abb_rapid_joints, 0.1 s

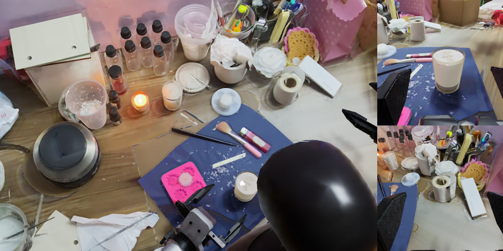R joints 5 -25 -57 -33 19 52 69, 230 -274 178, 88 38 -29, 39 -92 -5, 82. L joints 24 26 -9 -22 -12 -12 -52, 152 30 87, 42 -90 -12, -91 -42 0, 81. Camera -43 183 987, 38 -14 -91, -35 -94 0
T_ROB_R: MoveAbsJ [5.3,-25.5,-57.1,-32.8,18.7,51.7,68.6], vmax, fine, tool0;
T_ROB_R: g_MoveTo 82.2;
T_ROB_L: MoveAbsJ [23.8,26.1,-9.1,-22.2,-11.5,-12.5,-52.0], vmax, fine, tool0;
T_ROB_L: g_MoveTo 81.2;

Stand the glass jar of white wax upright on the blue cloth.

T_ROB_L: MoveAbsJ [24.1,26.3,-8.8,-22.3,-11.5,-11.9,-52.0], vmax, fine, tool0;
T_ROB_L: g_MoveTo 82.2;
